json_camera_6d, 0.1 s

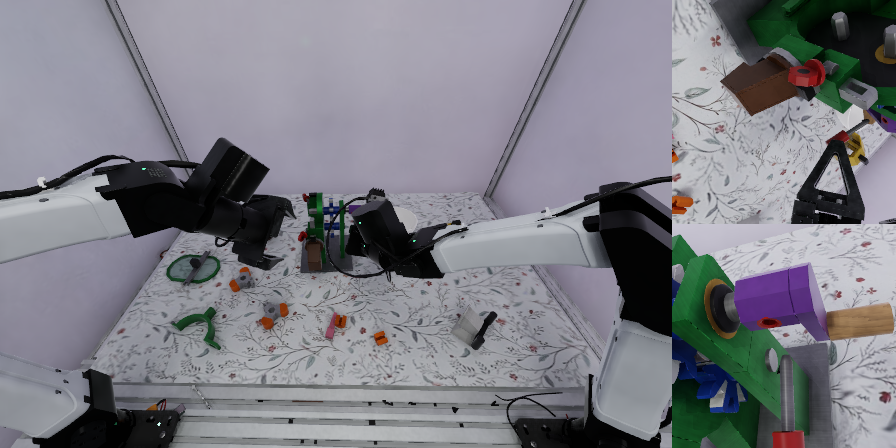R 54 28 635, -26 -16 95, 95 16 28, 12. L -103 26 502, 41 23 88, 27 -95 12, 82. Camera 598, -2 -74 -67
{"right": {"position": [0.054, 0.028, 0.635], "rotation": [0.199, -0.974, -0.112, 0.946, 0.161, 0.281], "gripper": 0.012}, "left": {"position": [-0.103, 0.026, 0.502], "rotation": [-0.870, -0.189, 0.456, 0.273, -0.954, 0.125], "gripper": 0.082}}

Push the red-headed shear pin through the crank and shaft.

{"right": {"position": [0.054, 0.019, 0.627], "rotation": [0.213, -0.968, -0.136, 0.941, 0.166, 0.296], "gripper": 0.000}, "left": {"position": [-0.103, 0.026, 0.502], "rotation": [-0.870, -0.189, 0.456, 0.273, -0.954, 0.125], "gripper": 0.082}}
